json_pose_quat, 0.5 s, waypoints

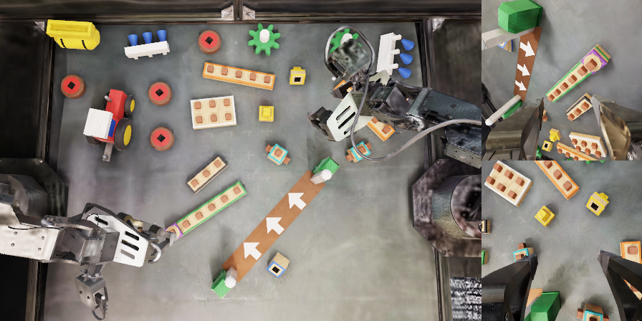R 189 -161 132, 24 46 -86, 65 -73 -21, 65. L -50 142 128, -3 -51 -86, 26 83 -50, 54. Camera -6 -8 861, 12 1 -99, 0 -100 -1
{"right": {"position": [0.189, -0.161, 0.132], "rotation": [0.182, -0.910, -0.317, -0.198], "gripper": 0.065}, "left": {"position": [-0.050, 0.142, 0.128], "rotation": [0.021, 0.131, 0.956, -0.263], "gripper": 0.054}}

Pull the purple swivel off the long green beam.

{"right": {"position": [0.192, -0.157, 0.141], "rotation": [0.185, -0.908, -0.317, -0.204]}, "left": {"position": [-0.059, 0.144, 0.113], "rotation": [0.074, 0.283, 0.939, -0.179], "gripper": 0.053}}
